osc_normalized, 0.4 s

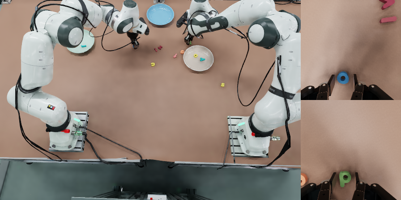R 602 -208 14, 0 0 -100, 81 -58 0, 41. L 562 170 17, 0 0 -100, -91 -42 0, 42. Camera -295 28 1174, 37 2 -93, 2 -100 -1

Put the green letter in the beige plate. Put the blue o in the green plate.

[-0.001, 0.003, 0.001, 0.000, 0.000, 0.000, 0.07, -0.001, 0.000, 0.003, 0.000, 0.000, 0.000, 0.05]
